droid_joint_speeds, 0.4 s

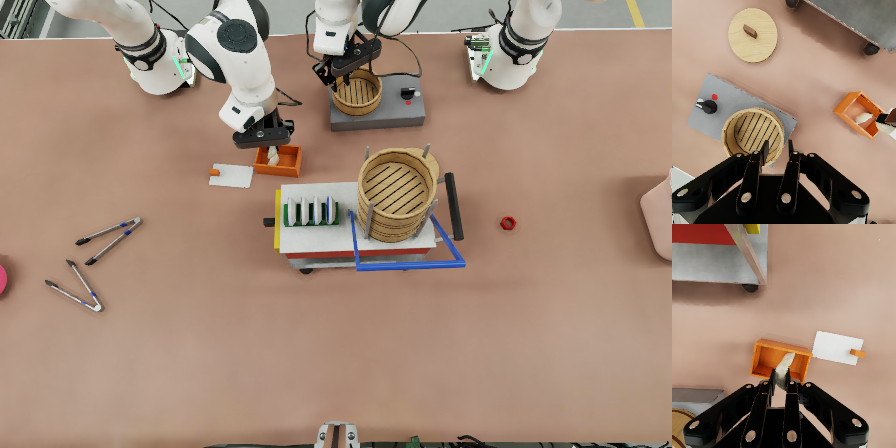R joints 53 6 -2 -143 0 150 45, 296 -157 97, 0 0 -100, 12 -99 0, 20. L joints -35 11 -39 -130 12 136 -115, 148 21 157, 1 2 -100, 52 -85 -1, 36. Camera 829 27 933, -35 -2 -94, 0 100 -2

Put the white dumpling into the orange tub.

[0.00, 0.00, 0.00, 0.00, 0.00, 0.00, 0.00, 1.00, -0.01, 0.00, 0.00, -0.01, 0.01, 0.01, -0.01, 0.60]
